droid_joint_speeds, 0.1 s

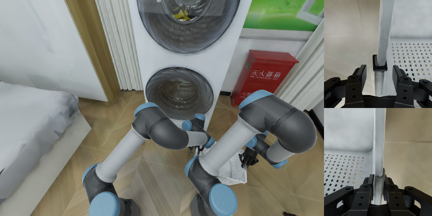R joints -243 -54 120 -133 -106 -42, 240 -581 200, -43 21 -88, -32 -95 -7, 12. L joints -238 -36 81 -111 -112 -32, 364 -254 200, -52 12 -85, -34 -94 8, 38. Camera -110 -4 1231, 68 -2 -73, -6 -100 -3

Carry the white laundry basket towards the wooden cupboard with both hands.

[0.00, 0.00, 0.00, 0.00, 0.00, 0.00, 1.00, 0.00, 0.00, -0.01, 0.01, 0.01, 0.01, 0.60]
